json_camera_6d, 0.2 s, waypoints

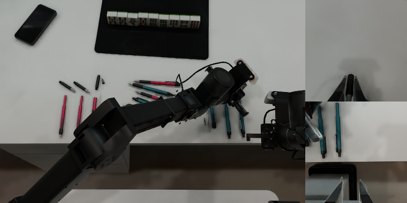R 299 90 769, -2 11 99, 100 2 1, 23. L 259 -46 894, 73 -23 64, 53 79 -32, 10. Camera 850, 0 -37 -93
{"right": {"position": [0.299, 0.090, 0.769], "rotation": [0.017, -0.993, 0.113, 1.000, 0.019, 0.015], "gripper": 0.023}, "left": {"position": [0.259, -0.046, 0.894], "rotation": [0.429, -0.572, -0.699, 0.526, 0.787, -0.322], "gripper": 0.010}}

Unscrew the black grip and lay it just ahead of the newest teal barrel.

{"right": {"position": [0.301, 0.090, 0.769], "rotation": [0.014, -0.993, 0.117, 1.000, 0.014, 0.006], "gripper": 0.023}, "left": {"position": [0.259, -0.051, 0.900], "rotation": [0.416, -0.581, -0.700, 0.560, 0.770, -0.306], "gripper": 0.000}}
